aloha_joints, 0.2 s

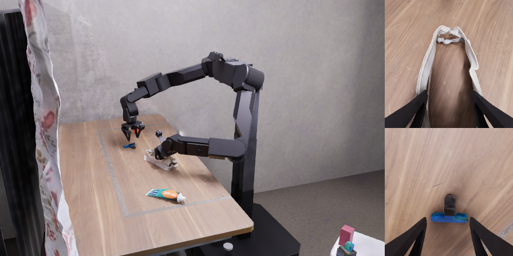R joints -70 23 82 -54 -11 80 25, 629 -195 66, -3 -1 -100, 90 44 -3, 59. L joints 24 -25 -36 86 41 -37 -52, 531 60 45, 22 -66 -72, -92 -38 7, 60. Torso joints 13. Base. Camera 953 1651 799, -33 -88 -34, -94 35 0
[0.422, -0.443, -0.629, 1.498, 0.714, -0.646, -0.907, 0.60, -1.226, 0.409, 1.431, -0.937, -0.187, 1.397, 0.430, 0.59, 0.013, 0.000, 0.000, 0.000]

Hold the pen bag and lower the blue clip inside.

[0.421, -0.449, -0.626, 1.500, 0.716, -0.647, -0.907, 0.61, -1.231, 0.411, 1.431, -0.935, -0.187, 1.397, 0.430, 0.59, 0.013, 0.000, 0.000, 0.000]
